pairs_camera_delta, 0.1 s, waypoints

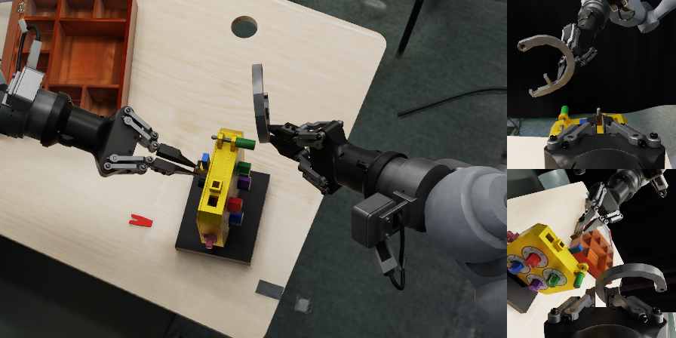R 22 -46 854, -69 -33 65, -12 -83 -55, 13. L -81 1 868, 91 34 24, -26 91 -31, 8. Camera 1015, 0 -39 -92

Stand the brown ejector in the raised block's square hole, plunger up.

R: position x=-2 y=+15 z=-17 rotation rx=-5.8 ry=-2.2 rz=-2.3 grip=-13 | L: position x=+14 y=+5 z=-9 rotation rx=-4.0 ry=+2.1 rz=-3.2 grip=-8
